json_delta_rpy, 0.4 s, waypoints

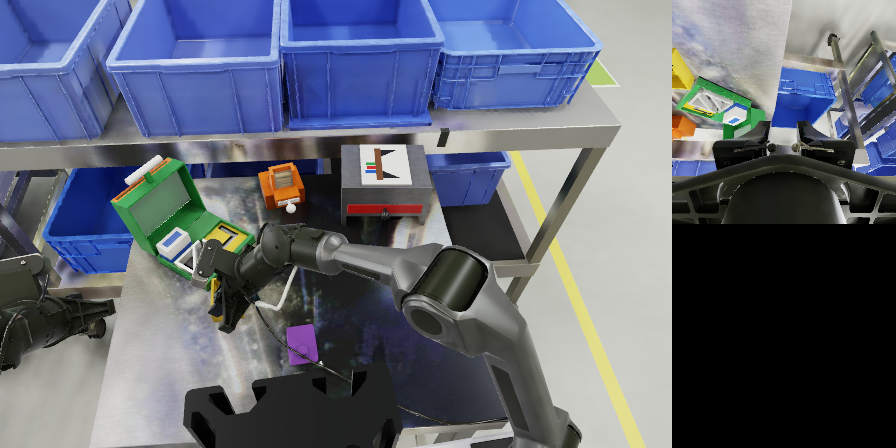R 322 137 52, 12 61 -79, -97 23 3, 19. L 266 332 160, 64 8 -77, -12 99 0, 27. Camera -116 -6 739, 65 -9 -76, -14 -99 0

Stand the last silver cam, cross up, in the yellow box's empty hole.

{"right": {"position": {"x": 10.0, "y": 2.4, "z": 7.4}, "rotation": {"roll": 1.5, "pitch": -2.5, "yaw": -1.2}, "grip": 0.00}, "left": {"position": {"x": 0.3, "y": -0.4, "z": 0.4}, "rotation": {"roll": 0.2, "pitch": -0.1, "yaw": -0.2}, "grip": 0.33}}
